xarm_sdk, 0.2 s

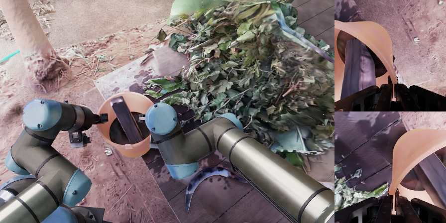R 382 60 175, 42 10 -90, -7 99 8, 5. L 358 261 178, 40 -17 -90, -11 97 -23, 4. Camera 12 14 949, 47 1 -88, 8 -100 3
right.set_servo_cartesian([382.5, 60.1, 175.4, 174.8, 25.1, -178.1])
right.set_gripper_position(45)
left.set_servo_cartesian([358.0, 261.1, 178.4, -165.6, 21.6, -168.3])
left.set_gripper_position(41)

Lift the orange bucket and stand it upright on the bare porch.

right.set_servo_cartesian([386.8, 41.1, 178.2, 173.9, 25.5, -178.1])
right.set_gripper_position(3)
left.set_servo_cartesian([365.1, 233.2, 182.3, -164.9, 22.0, -168.1])
left.set_gripper_position(0)
